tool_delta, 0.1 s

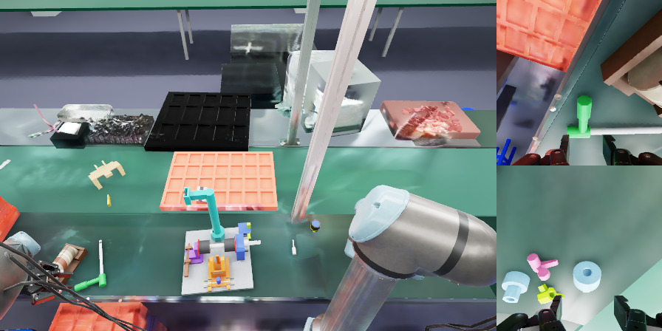R 570 909 519, 67 71 21, -30 0 95, 61. L -604 910 319, 62 73 27, -40 1 92, 41. Camera 974, 0 73 68, 100 0 0

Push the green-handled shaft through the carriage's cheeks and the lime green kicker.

R500500500500500500499 L509501509501500499499
